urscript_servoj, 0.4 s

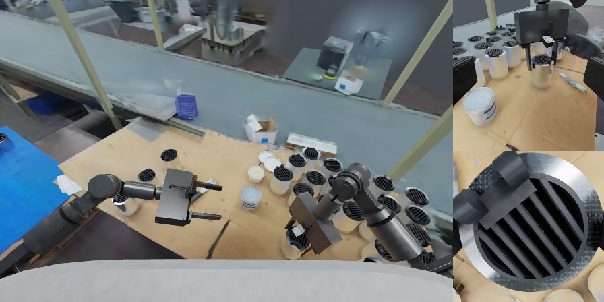R joints 128 -68 -125 -94 50 110 -71, 337 -247 92, -6 16 -98, 93 37 0, 94. L joints -101 -74 133 -107 -78 52 59, 392 31 261, -2 -97 -26, -100 2 1, 94. Torso joints 357. Base. Head 0 48. Camera 60 1 875, 66 0 -75, 0 -100 0
servoj([2.2370, -1.1928, -2.1799, -1.6389, 0.8778, 1.9185, -1.2326]) # right
rq_move(0) # right
servoj([-1.7576, -1.2972, 2.3258, -1.8693, -1.3589, 0.9107, 1.0269]) # left
rq_move(1) # left
set_torso([0.357])
set_base([0.000, 0.000, 0.0000])
set_head([0.0001, 0.8388])

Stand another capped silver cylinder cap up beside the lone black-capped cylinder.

servoj([2.2659, -1.1966, -2.1481, -1.6858, 0.9064, 2.0022, -1.1945]) # right
rq_move(0) # left
set_base([0.000, 0.000, -0.0002])
set_head([0.0000, 0.8372])
